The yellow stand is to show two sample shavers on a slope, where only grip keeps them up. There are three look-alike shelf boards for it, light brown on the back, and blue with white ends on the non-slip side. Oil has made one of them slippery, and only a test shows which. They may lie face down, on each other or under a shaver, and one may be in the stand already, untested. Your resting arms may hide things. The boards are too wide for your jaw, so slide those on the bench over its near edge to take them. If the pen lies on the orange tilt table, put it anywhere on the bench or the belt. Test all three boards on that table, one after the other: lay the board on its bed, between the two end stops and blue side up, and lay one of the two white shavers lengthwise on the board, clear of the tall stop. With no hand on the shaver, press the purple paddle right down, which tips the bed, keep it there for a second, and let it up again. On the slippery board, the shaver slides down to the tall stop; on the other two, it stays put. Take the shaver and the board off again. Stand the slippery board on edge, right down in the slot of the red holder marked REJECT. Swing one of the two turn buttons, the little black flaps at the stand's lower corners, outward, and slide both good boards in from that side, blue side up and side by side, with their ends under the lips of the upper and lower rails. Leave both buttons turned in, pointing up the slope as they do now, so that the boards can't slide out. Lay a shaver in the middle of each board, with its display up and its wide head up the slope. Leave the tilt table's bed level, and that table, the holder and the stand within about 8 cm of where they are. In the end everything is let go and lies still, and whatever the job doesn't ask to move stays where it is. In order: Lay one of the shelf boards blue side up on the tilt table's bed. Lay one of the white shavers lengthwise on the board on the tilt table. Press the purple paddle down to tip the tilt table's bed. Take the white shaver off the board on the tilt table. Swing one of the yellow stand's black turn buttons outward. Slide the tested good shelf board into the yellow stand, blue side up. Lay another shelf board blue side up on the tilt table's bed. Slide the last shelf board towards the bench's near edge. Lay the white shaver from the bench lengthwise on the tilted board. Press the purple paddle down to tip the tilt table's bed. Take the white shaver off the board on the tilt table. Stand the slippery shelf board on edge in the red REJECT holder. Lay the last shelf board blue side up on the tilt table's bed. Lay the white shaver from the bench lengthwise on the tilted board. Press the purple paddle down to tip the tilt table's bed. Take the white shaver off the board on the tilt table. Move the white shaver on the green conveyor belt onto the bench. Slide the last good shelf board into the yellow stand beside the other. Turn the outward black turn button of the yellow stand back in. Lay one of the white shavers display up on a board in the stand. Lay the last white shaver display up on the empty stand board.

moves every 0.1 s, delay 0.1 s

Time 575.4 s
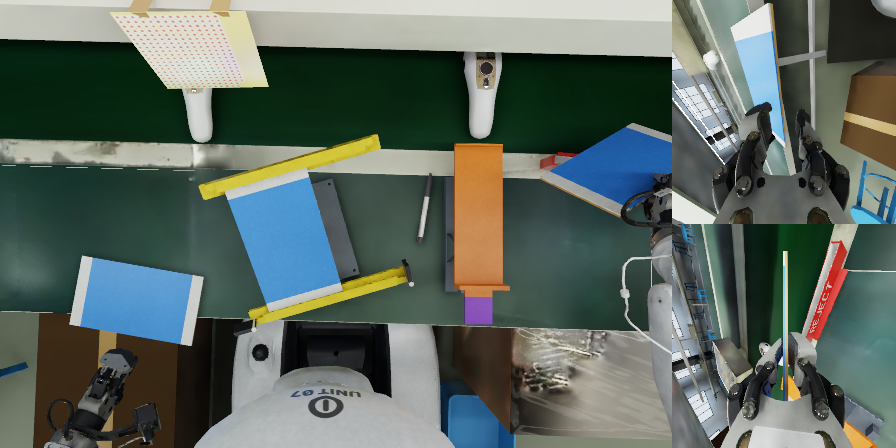C588 R628693277530572563513562423007e620650160 L395735192524565572483576437030e365621171

R533494509460526471494e501315660
R543491504457530464494e460336670
R538488505459530462494e430376665
R520486514464525463494e409422652
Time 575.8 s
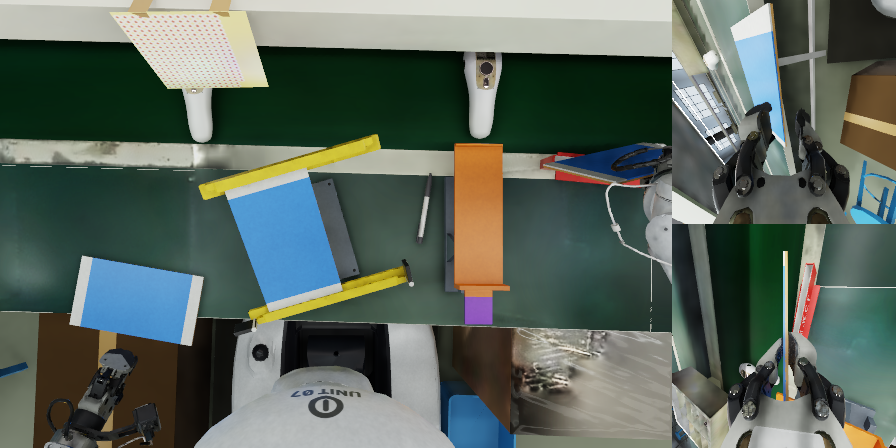C588 R634696279549581531506533406006e626615191 L395735192524565572483576437030e365621171

R502488520472518470494e410462622
R490494522480510479494e423491586
R493500515492502490494
R504500503499500496494
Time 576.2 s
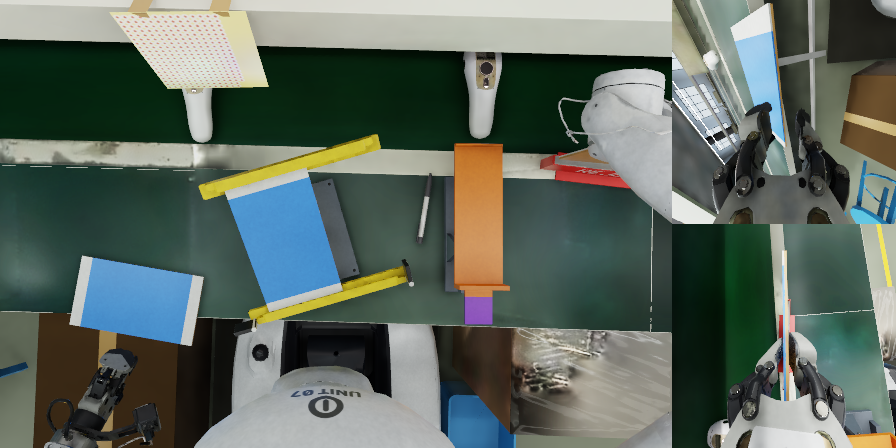C588 R636693283575566493490501400007e602598229 L395735192524565572483576437030e365621171

R502499501
R500498502
R501498501
R501498501
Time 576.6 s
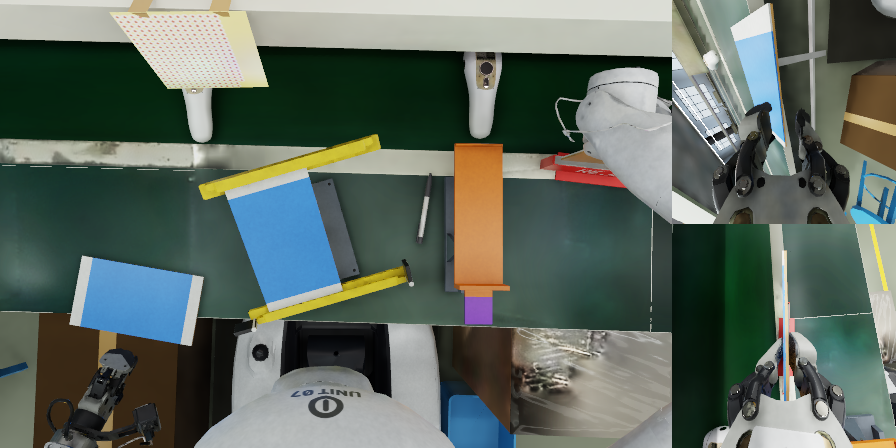C588 R636693283576565493490500400007e601599230 L395735192524565572483576437030e365621171

R501498501
hold
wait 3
R502502499500501503494
R504504497500502507494
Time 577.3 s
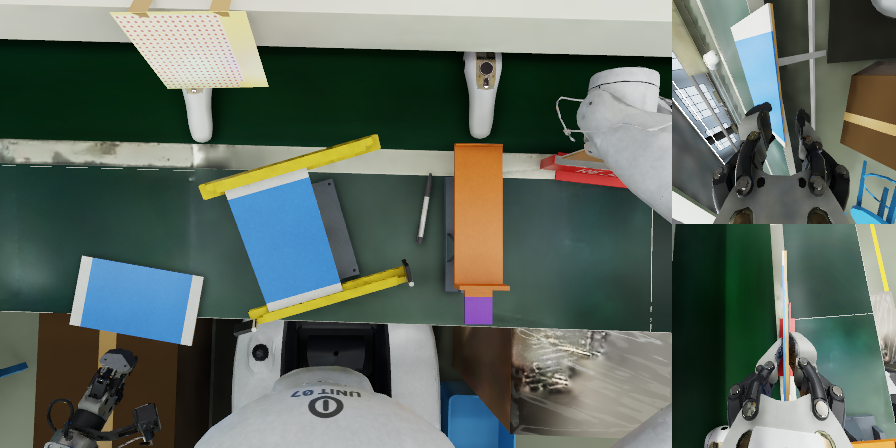C588 R637693283576565493490500400007e601598230 L395735192524565572483576437030e365621171

R504503498501502506494
R502503500501501503494e499497499
R500506501e496498503
R501504501
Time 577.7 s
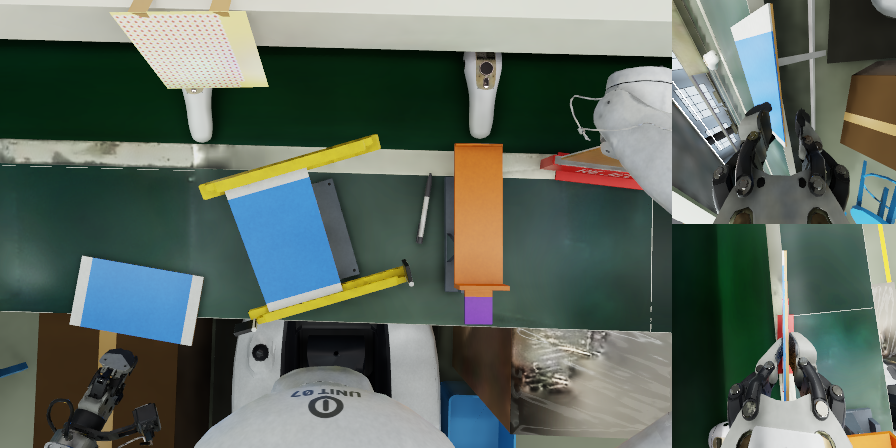C588 R638695282571570492488500401007e603598228 L395735192524565572483576437030e365621171

R500505501
R500507501
R499506501
R501505500
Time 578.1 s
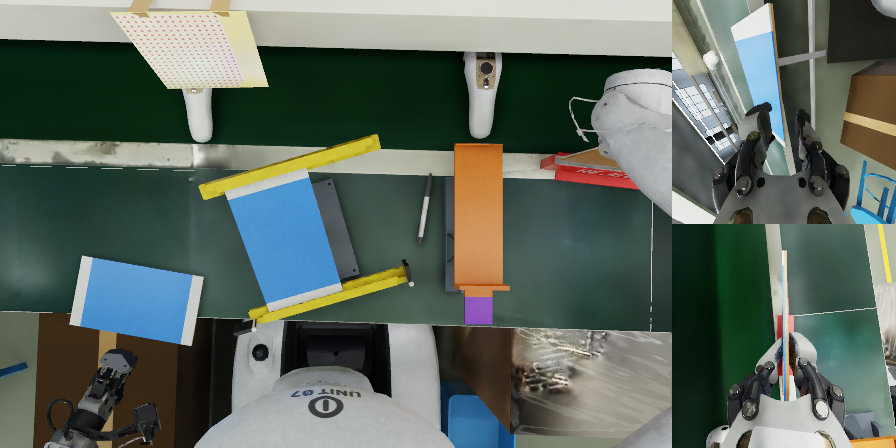C588 R639697282571570492488500401007e602599229 L395735192524565572483576437030e365621171

R503505501
R503504501
R499505500500501499494
R496505500500500497494
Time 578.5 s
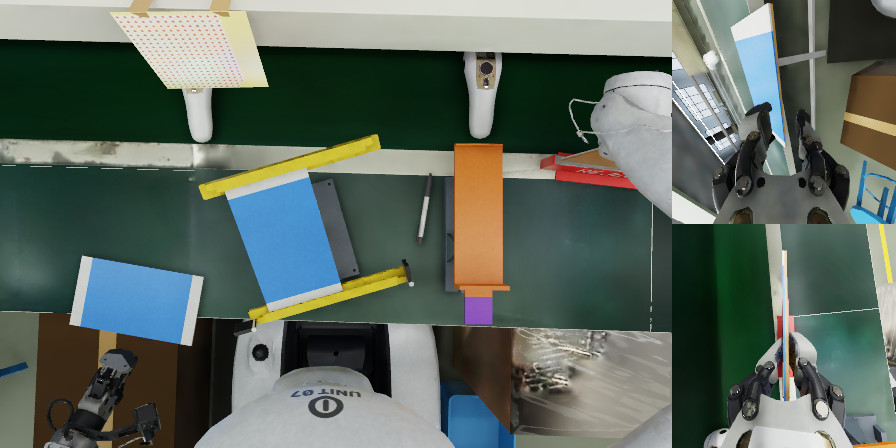C588 R639698282571570492488500401007e602600230 L395735192524565572483576437030e365621171

R495505501499500497494e489502509
R495505501499500497494e488503509
R496505502500499496494
R496505501499499496494
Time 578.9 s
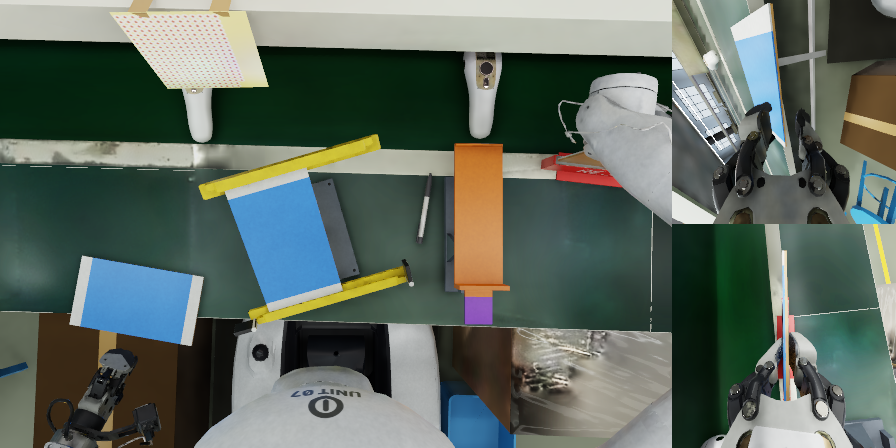C588 R638700282574566491488501401007e599601233 L395735192524565572483576437030e365621171

R496506500
R497507501
R497506501
R497503501
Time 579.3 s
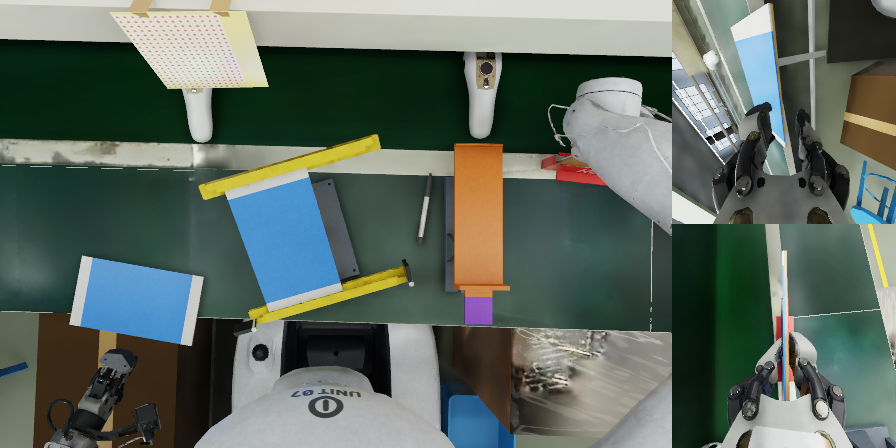C588 R638702282576564491488500401007e597603234 L395735192524565572483576437030e365621171

R497501501
R498501501
R498501501
R498501501
R498501501
hold
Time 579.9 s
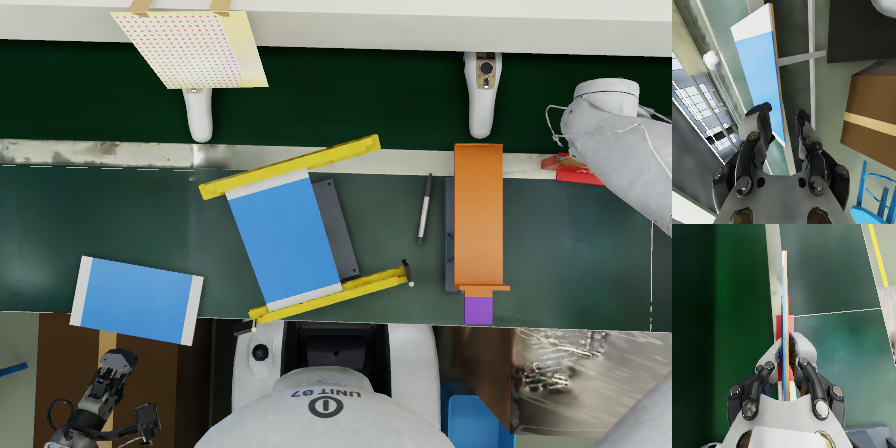C588 R637703282576564491489500401007e597604235 L395735192524565572483576437030e365621171

hold
hold
R500506501
R500512500
R500515499
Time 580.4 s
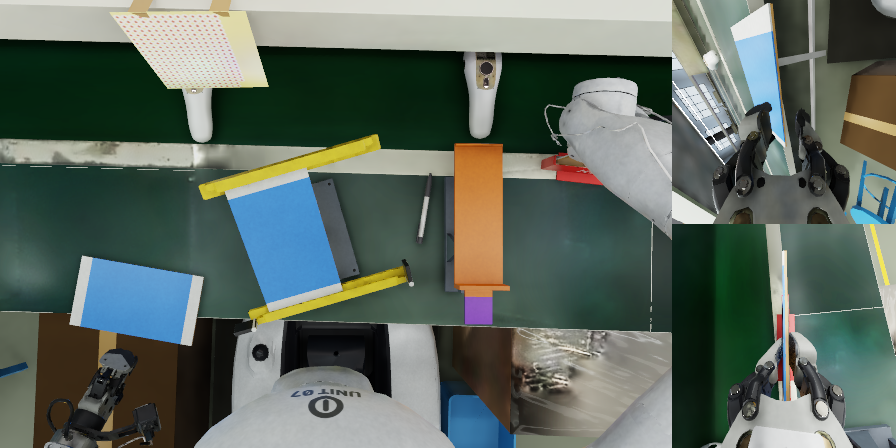C588 R637704283576564491488500401007e596605235 L395735192524565572483576437030e365621171

R500514500
R500511500
R501509500
R501505500500500499519
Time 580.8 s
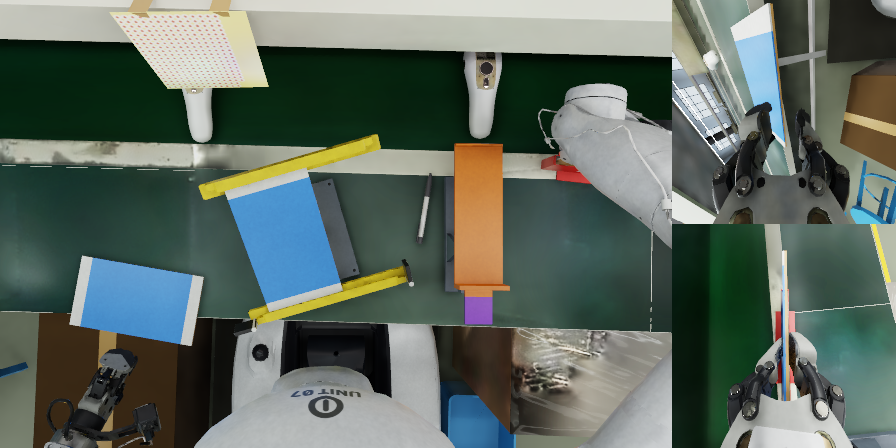C588 R637709283576564491488500401007e595608237 L395735192524565572483576437030e365621171

R500501500500500499519
R500500500500500500515
hold
hold
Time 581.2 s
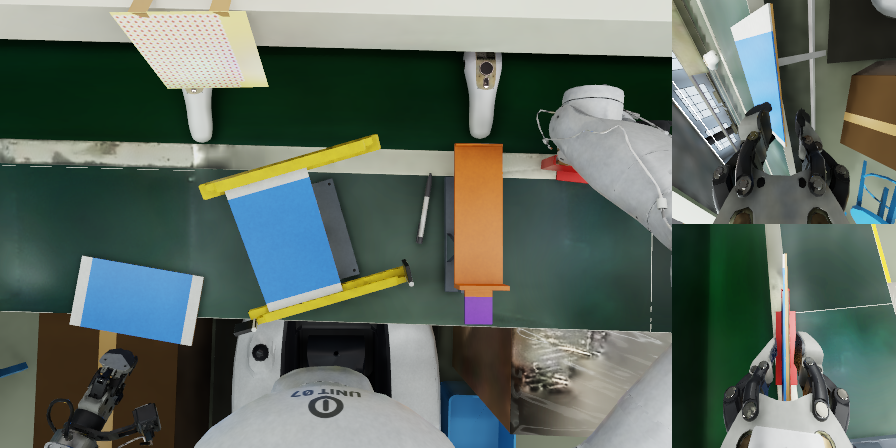C588 R637710283577564491488500401024e595609237 L395735192524565572483576437030e365621171

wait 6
R488490501 L499502501503500499500
R477481502 L498503502506501498500
R481485505 L497503498504500498500
R484487504 L491502497504500499500e508499461
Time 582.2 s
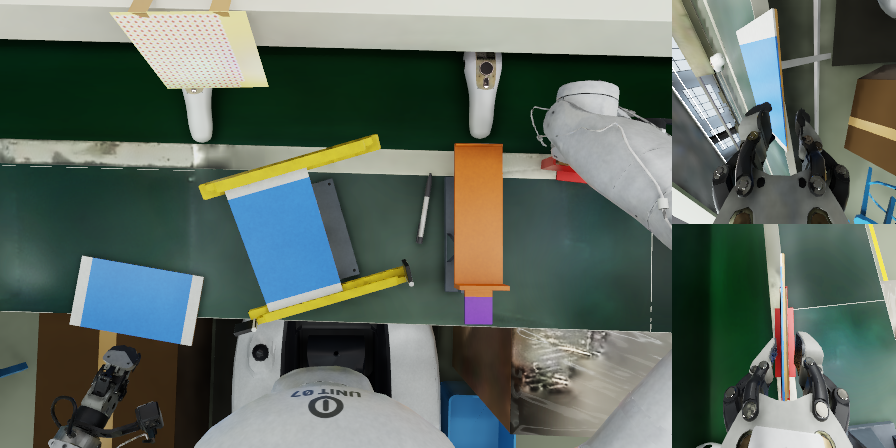C588 R632706283576564491488500401024e594606237 L396736194527561575484579441030e366622165

R483487501 L492502497505500499500
R481485504 L492502499504499499500
R488490503 L495501500
R495496502 L495501502504500499500
